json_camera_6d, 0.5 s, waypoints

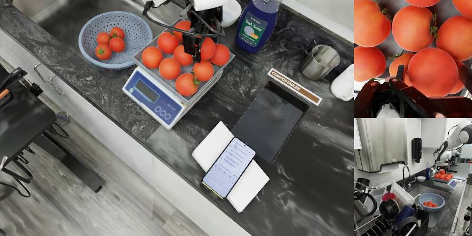R 74 -178 669, 14 56 82, 56 -73 40, 77. Camera 672, 6 -41 -91
{"arm": {"position": [0.074, -0.178, 0.669], "rotation": [-0.820, -0.401, 0.408, 0.556, -0.728, 0.400], "gripper": 0.077}}

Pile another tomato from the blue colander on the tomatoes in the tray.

{"arm": {"position": [0.067, -0.196, 0.640], "rotation": [-0.825, -0.396, 0.402, 0.549, -0.730, 0.408], "gripper": 0.077}}
